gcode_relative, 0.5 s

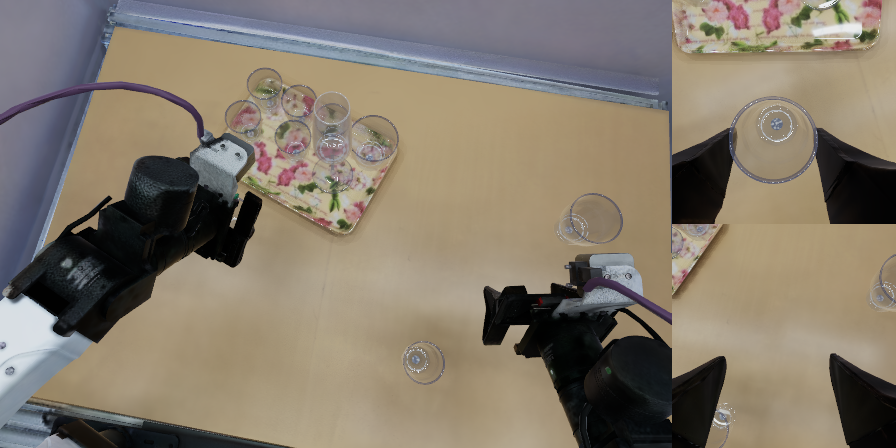R 324 -240 208, 84 17 -52, 20 -98 -1, 83. L 365 162 166, 61 -22 -76, -35 -94 -1, 63. Camera 234 -11 757, 24 4 -97, 16 -99 0

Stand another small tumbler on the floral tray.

T1 G91 G1 X0.0 Y0.0 Z0.0 A0.0 B0.0 C0.0 S82.9
T2 G91 G1 X66.5 Y16.7 Z1.3 A0.0 B0.2 C5.4 S44.8
